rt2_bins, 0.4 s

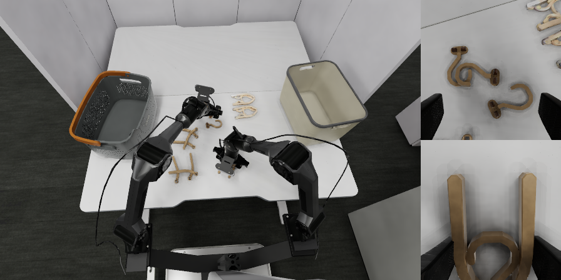R 290 -68 13, 1 0 -100, 53 85 0, 67. L 511 23 136, 55 -18 -82, -33 -94 -2, 89. Camera -117 46 993, 48 -3 -88, -6 -100 0

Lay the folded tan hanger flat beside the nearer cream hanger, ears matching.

0 130 127 148 127 128 126 108 128 128 128 128 128 128 25
